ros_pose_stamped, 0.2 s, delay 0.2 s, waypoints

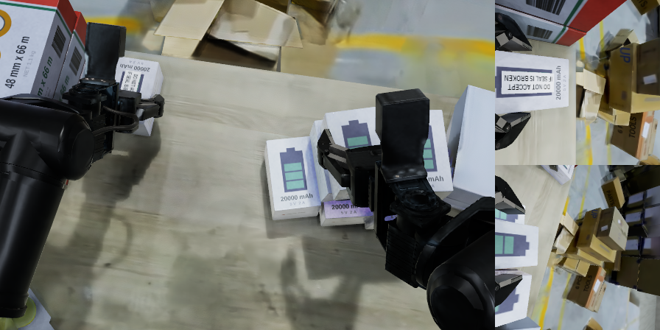R 439 -97 199, 74 23 -64, 29 -96 0, 84. L 502 260 40, 56 1 -83, 0 -100 -1, 85. Camera 156 5 899, 29 5 -95, 17 -99 0
right_pose: {position: {x: 0.4393, y: -0.0968, z: 0.1990}, orientation: {x: -0.895, y: -0.133, z: -0.420, w: 0.064}}
right_gripper: {position: 0.0837}
left_pose: {position: {x: 0.5023, y: 0.2599, z: 0.0400}, orientation: {x: -0.956, y: 0.003, z: -0.293, w: 0.005}}
left_gripper: {position: 0.0851}

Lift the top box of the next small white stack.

right_pose: {position: {x: 0.4412, y: -0.0958, z: 0.1964}, orientation: {x: -0.895, y: -0.133, z: -0.420, w: 0.064}}
left_pose: {position: {x: 0.5009, y: 0.2599, z: 0.0434}, orientation: {x: -0.957, y: 0.001, z: -0.290, w: 0.005}}
left_gripper: {position: 0.0864}
